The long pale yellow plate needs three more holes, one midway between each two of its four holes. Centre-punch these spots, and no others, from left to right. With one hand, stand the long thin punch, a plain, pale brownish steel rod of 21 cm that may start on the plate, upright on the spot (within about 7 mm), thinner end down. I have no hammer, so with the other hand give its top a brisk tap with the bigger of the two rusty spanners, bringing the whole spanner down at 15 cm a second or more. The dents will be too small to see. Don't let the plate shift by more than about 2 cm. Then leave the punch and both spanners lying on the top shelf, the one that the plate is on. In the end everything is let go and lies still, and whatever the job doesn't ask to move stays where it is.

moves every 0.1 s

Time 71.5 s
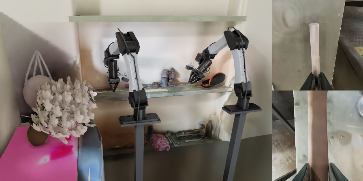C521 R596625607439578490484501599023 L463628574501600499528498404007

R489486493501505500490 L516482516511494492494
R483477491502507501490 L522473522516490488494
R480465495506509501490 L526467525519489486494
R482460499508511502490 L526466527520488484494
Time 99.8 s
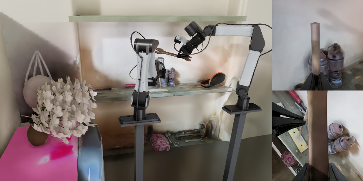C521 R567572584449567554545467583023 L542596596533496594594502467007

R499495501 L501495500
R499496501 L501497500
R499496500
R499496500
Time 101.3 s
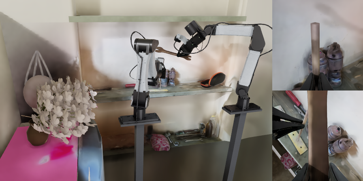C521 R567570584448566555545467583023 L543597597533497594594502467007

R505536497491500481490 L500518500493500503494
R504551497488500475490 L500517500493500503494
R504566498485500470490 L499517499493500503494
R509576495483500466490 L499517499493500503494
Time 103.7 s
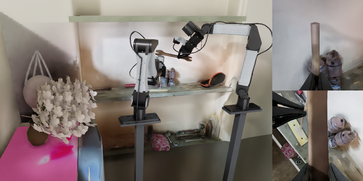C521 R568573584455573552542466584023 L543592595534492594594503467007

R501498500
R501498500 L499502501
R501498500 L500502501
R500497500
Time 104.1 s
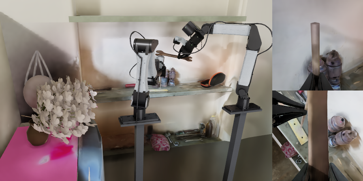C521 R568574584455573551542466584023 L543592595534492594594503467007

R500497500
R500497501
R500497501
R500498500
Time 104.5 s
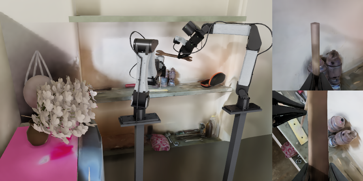C521 R568573584455573551542466584023 L543592595534492594594503467007

hold
hold
hold
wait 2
R510500509498496501490
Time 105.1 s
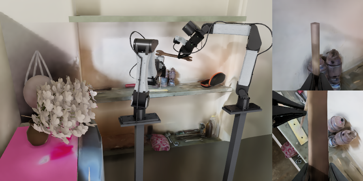C521 R568573584455573551541467585023 L543593595534492594594503467007

R521500518495491500490
R528507523493488500490 L493497503495503505494
R530513519492485500490 L485494506491506510494
R523525507491481500490 L480491508487509514494
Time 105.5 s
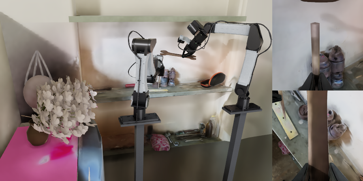C521 R579575596454576546539471587023 L539591597535498594594506465007

R516534500490479501490 L481492507485512516494
R510540497490478501490 L487510504481515519494
R505539497491479503490 L488525501477516520494
R502538498492480504490 L488533498475516520494
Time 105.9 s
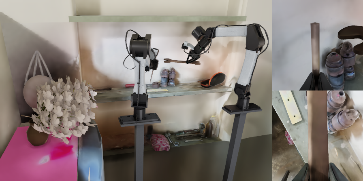C521 R586586599451581532526479594023 L531587601541516590588517456007

R501541500492481504490 L487532495476516519494
R501546500491482504490 L486527492478516518494
R502549499490482503490 L484526490479516518494
R503549498490483503490 L483529489479516518494
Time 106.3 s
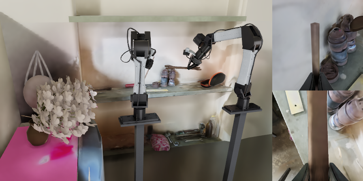C521 R589598603448583522516484597023 L523590602545539580579524444007

R503548497490483504490 L483534488478516518494
R504547495489483505490 L482538485477515517494
R505548494489483505490 L481538482477515517494
R505548492488483505490 L479536480477515516494
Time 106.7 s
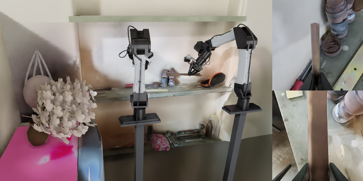C521 R593611608447584513506488599023 L516597601544561566567527431007

R505548490487483505490 L477535479478515516494
R504544487487484505490 L475536477478514516494
R503540484487486505490 L473537474478514517494
R500530483489489506490 L471537472477513517494
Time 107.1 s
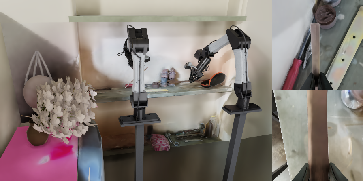C521 R597624611448585504496493600023 L508605598539578549553524419007

R497522482490492507490 L469536472477513517494
R496519481490494507490 L468536470478512517494
R496521480489495507490 L467535469478512517494
R498525478488495506490 L467534467478511516494
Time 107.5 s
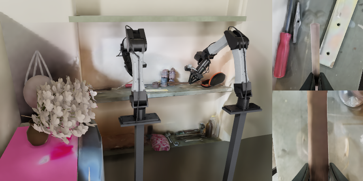C521 R597627614447585505493490599023 L499613594530590533541520411007

R499528476487496505490 L466532468479511516494
R499523473487496505490 L466530467480510515494
R498516472487496505490 L468528468481510514494
R497512472487496505490 L476521473483507510494
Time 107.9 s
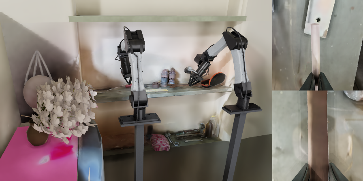C521 R598631614447585504492490599023 L488621588515597517529512405007

R497510472487497505490 L482521477485506508494
R497511472486497505490 L488521479487505506494
R497511471486497505490 L490522479488504504494
R498510473487497505490 L493520480489502503494
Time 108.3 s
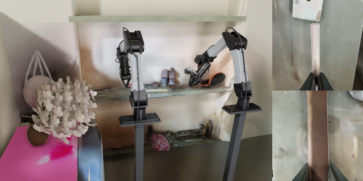C521 R597632613446584502491492599023 L484624587508599511523509403007

R498506477489498504490 L496521481489501501494
R498501485492498504490 L499521481490500500494
R497497493496499503490 L500522482490500500494
R498497497 L501522482490500500494
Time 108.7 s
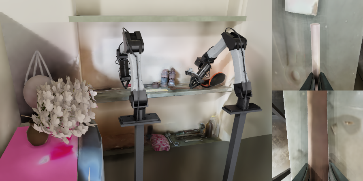C521 R597634607443582493490501599023 L482628586505599509521508403007

R499498500 L502521483490500500494
L503522483490500499494
L504519482491500499494
L504516483491500498494
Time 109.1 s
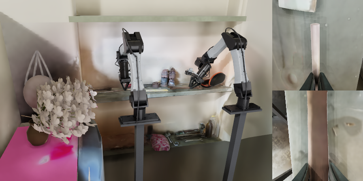C521 R597634607443582492490502599023 L482630586504600507521507403007

R500499502 L504513483491500498494
R500499502 L504511484492500498494
R500499502 L504511484492500498494
R500499502 L504511484492500498494
L504510485492500498494
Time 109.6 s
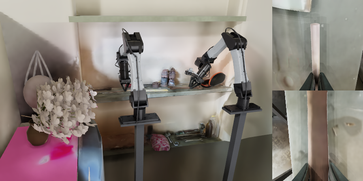C521 R597634607443582492490502599023 L482632584504600505521504402007

L503507487493500498494
L502503491496500499494
L501500495
L501499498
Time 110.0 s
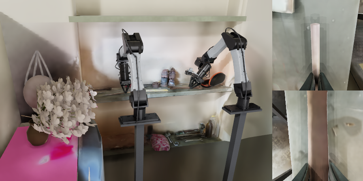C521 R597634607443582493490502599023 L483634581505600500521499402007

hold
L500498501
L500498501
L500498501
L500498501
L499498501
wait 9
R500505500 L500503501
R500509500 L500508501
R500511500 L500509501
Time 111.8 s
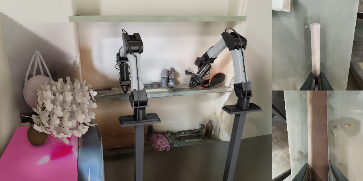C521 R597634608443582493490501599023 L482634581504600500521499402007

R500513500 L501510501
R501512499500500500514 L503508501500500498518
R501510498500500500513 L504507501500500498518
R501509497499500499512 L504506501500500497514
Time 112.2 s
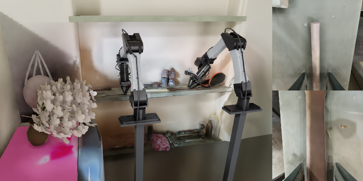C521 R596634609441581494489499599035 L482635581503600500521499402024

R503510494 L504506501
R504511493497500498500 L504505501
R504511493497500498500 L504505501
R504508493497500498500 L503502501
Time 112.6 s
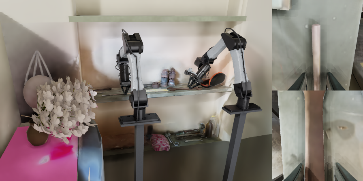C521 R596634609441581495489499599035 L482635581504600501521500402024

R504505493497500498500 L503499500
R505484491498500498505 L503478498499500499508
R505463490498500498505 L503458495499500499508
R506451484499500498524 L503447489500499500529
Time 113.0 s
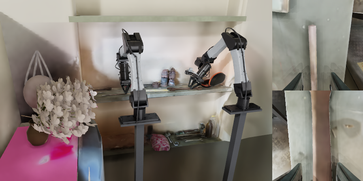C521 R597634607442581492489502599040 L483633581505600499521498402031

R505443482501500499521 L504443484501499500525
R507448476500500499530 L506449476500499500537
R509457472498501498520 L507455473498500499525
R507473478497501497510 L505470480498500499513
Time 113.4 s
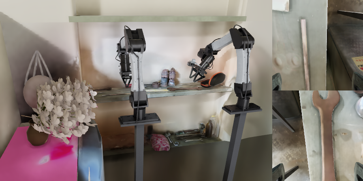C521 R598616603441580495490498599080 L484616575505600501521500402080

R505484485497501498500 L503481488
R502493491498500498500 L501490495
R501495494 L500493499
R500495495 L500493500
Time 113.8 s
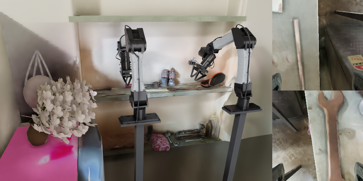C521 R599615601441581494490501600080 L485614573505600500520499402080

R500495496 L500494501
R500494497 L499496501
R500495499 L499497501
R500495500 L499498501
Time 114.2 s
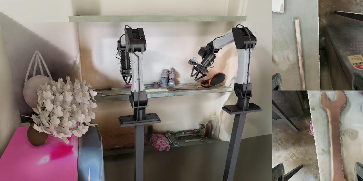C521 R599613600442581493490501599080 L485613573505600500520499402080

R501498501
hold
R501501501
hold
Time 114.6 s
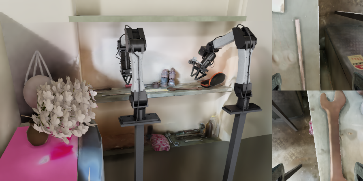C521 R599613600442581494490501599080 L485613573505600500520499402080

hold
hold
hold
hold
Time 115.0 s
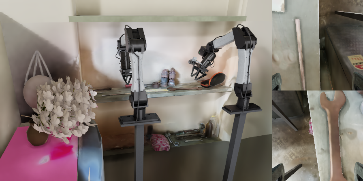C521 R599613600442581494490501599080 L485613573505600500521499402080

hold
hold
hold
hold
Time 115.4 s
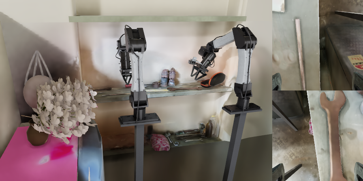C521 R599613600442581494490501599080 L485613573505600500521499402080

hold
hold
hold
hold
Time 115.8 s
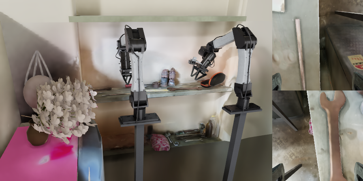C521 R599613600442581494490501599080 L485613573505600500521499402080

done
